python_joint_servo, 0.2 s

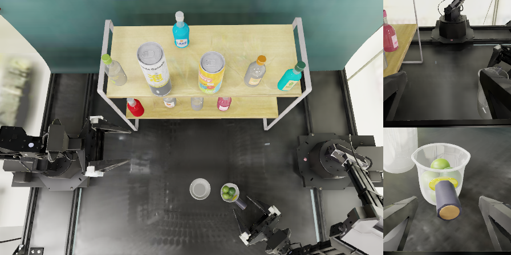R joints 60 40 26 113 -91 -23, -153 -165 43, 77 62 -14, 63 -77 3, 59. L joints 0 -53 69 -10 -14 11, 5 177 291, 3 -100 -5, -100 -3 -1, 68. Camera -117 -4 894, 27 2 -96, 0 -100 -2
right.servo_j([1.054, 0.693, 0.462, 1.971, -1.588, -0.408])
right.gripper.move(0.059)
left.servo_j([-0.002, -0.917, 1.205, -0.177, -0.250, 0.190])
left.gripper.move(0.068)

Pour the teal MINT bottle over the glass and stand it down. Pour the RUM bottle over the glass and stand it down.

right.servo_j([1.088, 0.610, 0.467, 1.997, -1.627, -0.462])
right.gripper.move(0.060)
left.servo_j([-0.091, -0.866, 1.204, -0.592, -0.349, 0.547])
